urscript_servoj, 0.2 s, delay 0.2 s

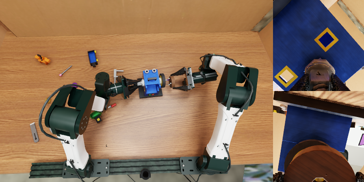R joints -10 143 98 -86 -71 36, 385 -162 79, -4 96 -27, -98 -9 -20, 59. L joints -14 120 42 59 57 -120, 374 19 89, 31 -93 -18, 72 10 69, 18. Camera 62 39 785, 37 -2 -93, -3 -100 1
servoj([-0.1697, 2.4949, 1.7124, -1.4966, -1.2408, 0.6268]) # right
rq_move(87) # right
servoj([-0.2411, 2.1015, 0.7361, 1.0239, 0.9945, -2.0859]) # left
rq_move(204) # left

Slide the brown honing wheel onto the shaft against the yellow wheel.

servoj([-0.1672, 2.4829, 1.7368, -1.5063, -1.2568, 0.6227]) # right
rq_move(201) # right
servoj([-0.2516, 2.1048, 0.7404, 1.0237, 0.9837, -2.0858]) # left
rq_move(234) # left
